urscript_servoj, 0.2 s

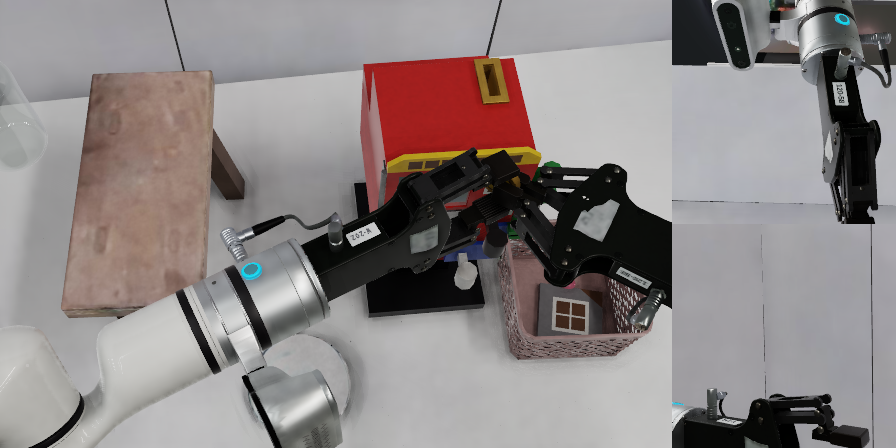R joints 4 74 -137 -107 33 -22 12, 367 -71 366, 64 77 -7, 77 -64 0, 6. L joints -26 -94 132 82 8 33 37, 365 -53 368, 34 -94 3, -5 -5 -100, 44. Camera 109 81 834, 46 -6 -88, -12 -99 0
servoj([0.0776, 1.2839, -2.3831, -1.8668, 0.5700, -0.3774, 0.2063]) # right
rq_move(231) # right
servoj([-0.4530, -1.6335, 2.3050, 1.4395, 0.1446, 0.5829, 0.6442]) # left
rq_move(69) # left

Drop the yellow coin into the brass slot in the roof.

servoj([0.0776, 1.2839, -2.3830, -1.8680, 0.5707, -0.3760, 0.2063]) # right
rq_move(255) # right
servoj([-0.4530, -1.6335, 2.3050, 1.4383, 0.1446, 0.5838, 0.6449]) # left
rq_move(53) # left
